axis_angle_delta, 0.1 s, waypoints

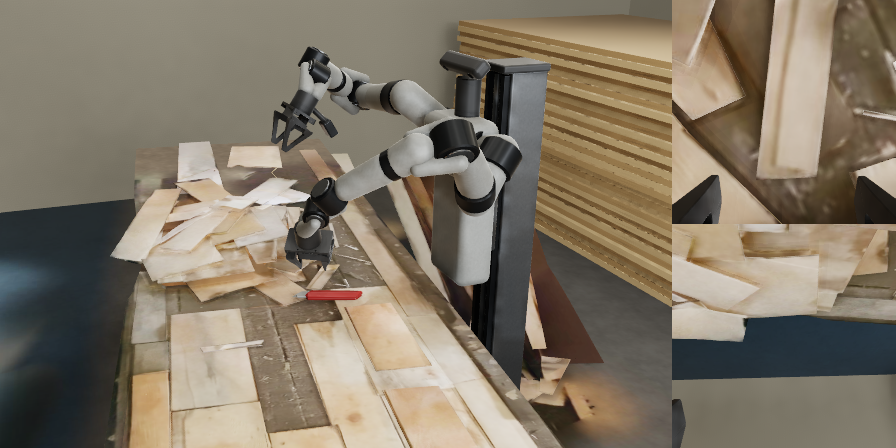R 403 -156 310, 55 2 -84, 1 100 3, 89. L 389 37 65, -24 -43 -87, -87 50 -1, 55. Camera 919 1637 781, -32 -88 -34, -94 34 0

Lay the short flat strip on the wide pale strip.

left position: -0.4 -0.5 -1.2; rotation: 0.16 0.34 -0.93 1.7; gripper: 5.6
